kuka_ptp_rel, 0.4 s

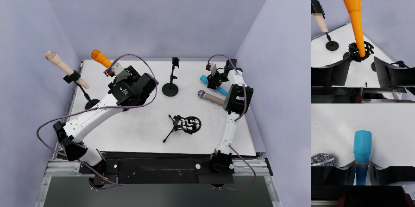R joints -15 145 122 -47 -35 -59, 547 -372 18, 41 49 -77, 77 -63 1, 37. L joints -51 88 95 -63 -73 -79, 328 144 347, 85 47 -25, 53 -75 38, 74. Camera -156 9 966, 50 0 -87, 0 -100 0

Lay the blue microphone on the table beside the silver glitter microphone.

R: PTP_REL {A1 -0.01, A2 0.07, A3 0.13, A4 -0.14, A5 -0.04, A6 -0.13}
R: GRIP(0.0)
L: PTP_REL {A1 4.60, A2 3.74, A3 5.07, A4 -3.78, A5 0.17, A6 -3.45}
L: GRIP(74.6)
